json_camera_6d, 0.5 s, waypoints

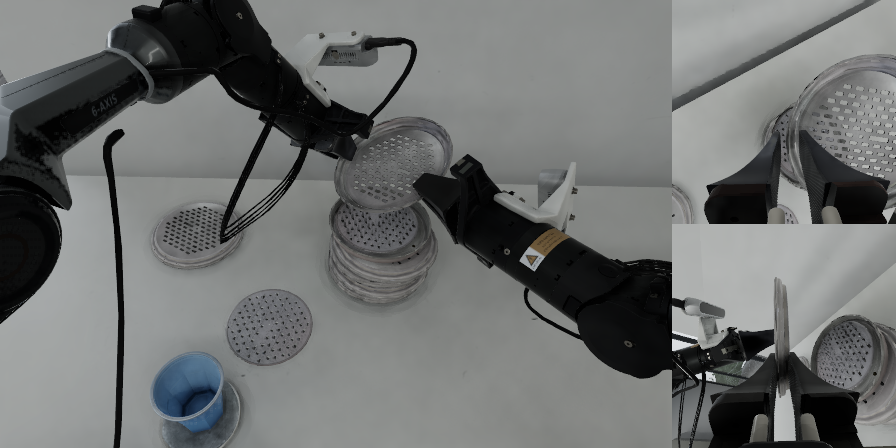R 106 -38 446, -54 -50 68, 41 54 73, 12. L 5 -98 524, 52 32 79, 77 22 -60, 16. Camera 496, 3 -70 -71
{"right": {"position": [0.106, -0.038, 0.446], "rotation": [0.734, -0.673, 0.086, 0.411, 0.543, 0.732], "gripper": 0.012}, "left": {"position": [0.005, -0.098, 0.524], "rotation": [0.369, -0.920, 0.130, 0.768, 0.223, -0.600], "gripper": 0.016}}

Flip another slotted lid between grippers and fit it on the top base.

{"right": {"position": [0.106, -0.038, 0.445], "rotation": [0.722, -0.690, 0.061, 0.435, 0.521, 0.735], "gripper": 0.000}, "left": {"position": [-0.033, -0.119, 0.527], "rotation": [0.365, -0.923, 0.125, 0.771, 0.225, -0.596], "gripper": 0.016}}
